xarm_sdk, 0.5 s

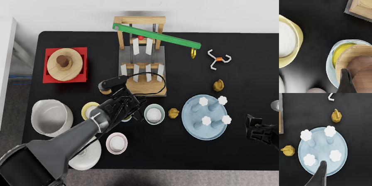R 227 -323 329, 55 -7 -83, -13 -99 0, 82. L 316 44 134, 18 7 -98, 31 -95 -1, 38. Camera 149 -6 859, 28 -1 -96, -2 -100 0
right.set_servo_cartesian([227.1, -322.8, 328.8, -179.8, -33.6, -7.4])
right.set_gripper_position(697)
left.set_servo_cartesian([315.9, 44.1, 134.1, -179.5, -10.9, 17.8])
left.set_gripper_position(322)

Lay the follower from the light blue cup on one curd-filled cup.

right.set_servo_cartesian([227.1, -322.8, 328.9, -179.9, -33.6, -7.4])
right.set_gripper_position(699)
left.set_servo_cartesian([305.5, -22.9, 150.0, -179.5, -9.9, 6.0])
left.set_gripper_position(213)
